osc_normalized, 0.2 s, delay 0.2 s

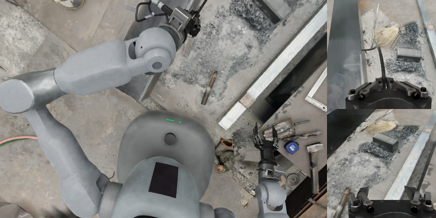R 309 -387 153, 77 7 -64, 8 -100 0, 73. L 633 41 380, 58 -24 -78, -37 -93 0, 7. Camera 410 41 1101, -16 4 -99, 25 -96 -8

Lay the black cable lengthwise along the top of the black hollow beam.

[0.000, 0.000, 0.000, 0.000, 0.000, 0.000, -0.52, 0.043, 0.049, 0.003, 0.002, 0.004, 0.012, 1.00]
